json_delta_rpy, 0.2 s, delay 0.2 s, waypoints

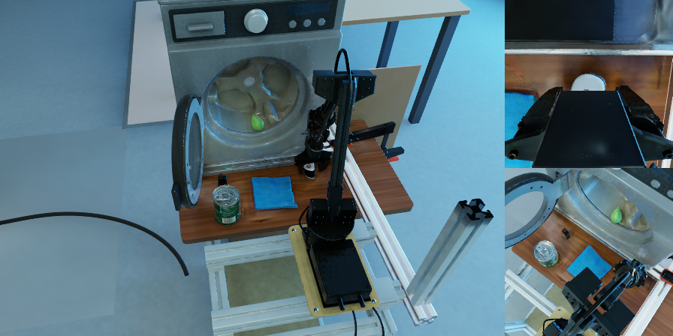R 257 -39 31, 16 0 -99, 3 -100 0, 50. Camera -459 236 806, 69 -11 -72, -16 -99 0

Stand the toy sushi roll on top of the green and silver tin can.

{"arm": {"position": {"x": 4.1, "y": -0.5, "z": -9.9}, "rotation": {"roll": -0.2, "pitch": -0.8, "yaw": -0.1}, "grip": 0.14}}
